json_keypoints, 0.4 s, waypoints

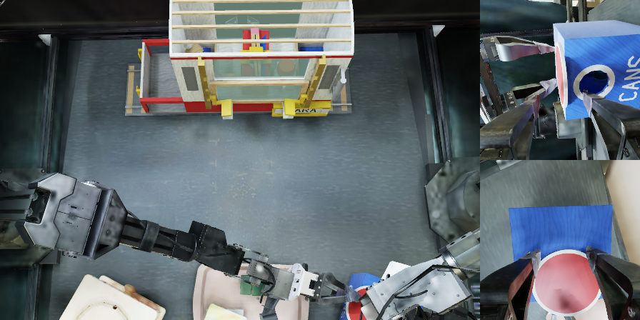R -202 -244 122, -15 -35 -93, -93 36 1, 48. L -168 -175 117, -34 -94 -9, 3 9 -100, 48. Camera -147 20 976, 26 -1 -96, -2 -100 0
{"right": {"points": [-183.9, -202.5, 233.5, -170.2, -256.4, 122.0, -233.1, -231.9, 122.8]}, "left": {"points": [-127.1, -62.6, 127.7, -166.6, -172.0, 82.7, -168.6, -178.0, 150.5]}}

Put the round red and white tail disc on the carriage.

{"right": {"points": [-182.9, -201.5, 232.8, -168.9, -255.1, 121.1, -232.0, -229.8, 121.7]}, "left": {"points": [-131.9, -63.2, 131.0, -172.8, -172.4, 86.8, -174.5, -178.1, 154.4]}}
